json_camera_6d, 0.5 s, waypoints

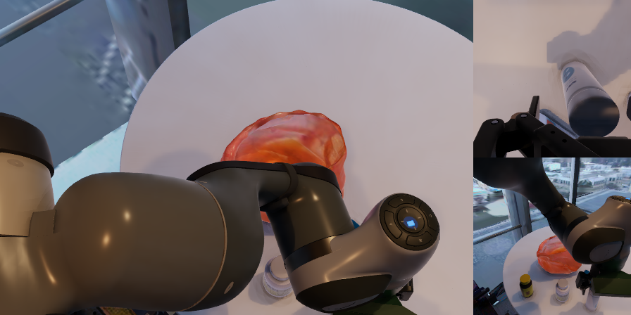R 191 230 910, -1 46 89, -100 -8 3, 89. Camera 995, 0 -49 -87
{"arm": {"position": [0.191, 0.230, 0.910], "rotation": [-0.082, 0.883, -0.462, -0.997, -0.078, 0.027], "gripper": 0.089}}

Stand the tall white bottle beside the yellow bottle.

{"arm": {"position": [0.188, 0.233, 0.910], "rotation": [-0.077, 0.874, -0.479, -0.997, -0.069, 0.035], "gripper": 0.035}}
